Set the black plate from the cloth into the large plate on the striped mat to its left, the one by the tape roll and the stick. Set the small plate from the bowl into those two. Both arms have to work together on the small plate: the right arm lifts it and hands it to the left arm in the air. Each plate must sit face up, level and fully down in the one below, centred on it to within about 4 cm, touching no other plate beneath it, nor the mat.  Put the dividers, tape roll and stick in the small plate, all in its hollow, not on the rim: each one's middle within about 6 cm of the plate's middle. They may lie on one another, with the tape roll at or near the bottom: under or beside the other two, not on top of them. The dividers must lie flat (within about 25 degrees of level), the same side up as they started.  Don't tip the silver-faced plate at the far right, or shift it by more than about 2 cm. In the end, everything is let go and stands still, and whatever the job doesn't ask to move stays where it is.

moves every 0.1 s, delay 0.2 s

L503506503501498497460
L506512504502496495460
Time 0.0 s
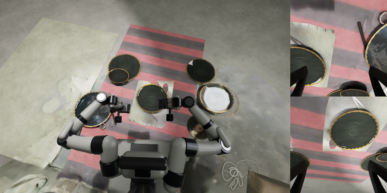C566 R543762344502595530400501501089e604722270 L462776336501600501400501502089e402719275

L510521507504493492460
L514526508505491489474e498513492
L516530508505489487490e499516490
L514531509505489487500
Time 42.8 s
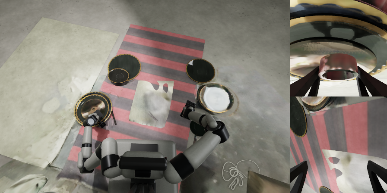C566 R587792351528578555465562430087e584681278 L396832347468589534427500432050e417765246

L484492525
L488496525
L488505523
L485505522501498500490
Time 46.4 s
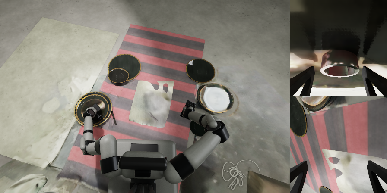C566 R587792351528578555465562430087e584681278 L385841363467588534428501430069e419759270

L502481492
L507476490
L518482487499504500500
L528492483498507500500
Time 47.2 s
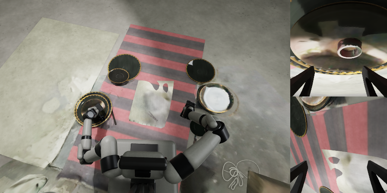C566 R587792351528578555465562430087e584681278 L396828358471588537423501436069e416762256

L535505484498509500471
L535506482498508500471
L535504484498508500483
L534504484498508500500
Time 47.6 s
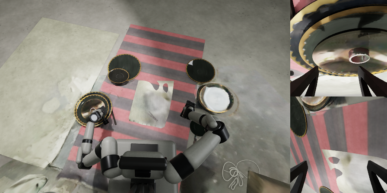C566 R587792351528578555465562430087e584681278 L408828353475588540417501445048e415763250

L534503484498509500500
L533503483498509501500
L528507485498508501500
L524510487498507501500
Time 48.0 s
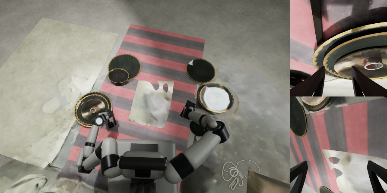C566 R587792351528578555465562430087e584681278 L422828348480588543411502454038e415764245

L519509489499505501500
L517506492499504500500
L512505494499503500500
L506506497
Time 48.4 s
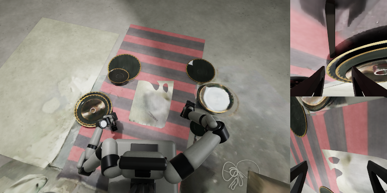C566 R587792351528578555465562430087e584681278 L431831344482589542408500462038e416765242

L503508498e498498501
L502509499e498498502
L500509498
L498506500
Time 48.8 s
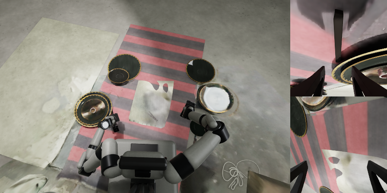C566 R587792351528578555465562430087e584681278 L434833343484589543407501464038e416765242

L500507500
L500508499
L500505499
L501502500
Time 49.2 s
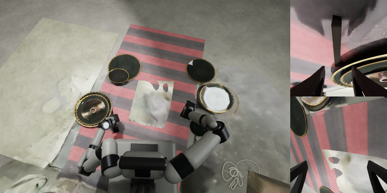C566 R587792351528578555465562430087e584681278 L434836342483589542407499464038e416765242

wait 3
L500511504
L499520509
L498521509
L498516509
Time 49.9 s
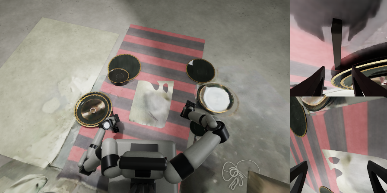C566 R587792351528578555465562430087e584681278 L434840343483589542407499464038e417766244

L498514508
L499515506
L500508504500500499462
L500501502500500499462
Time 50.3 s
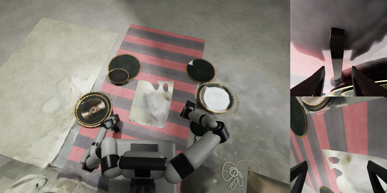C566 R587792351528578555465562430087e584681278 L433847346483589542407499464038e420767248

L500499502500500500476
L500500500500500500488
L500500500500500500488
L500500500500500500488
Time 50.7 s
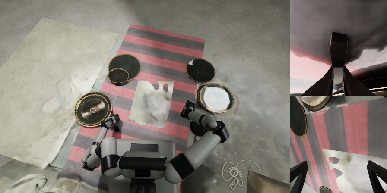C566 R587792351528578555465562430087e584681278 L433848347484589542407500464013e421768249

L506500500
L512499499
L516499499
L516498500
L511490500
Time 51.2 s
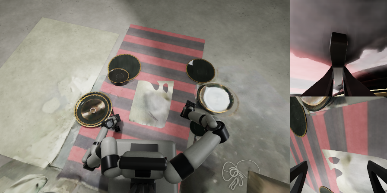C566 R587792351528578555465562430087e584681278 L435848347484589542407500464013e421768249

L506482500
L503474499
L496470498
L497472497e486490496
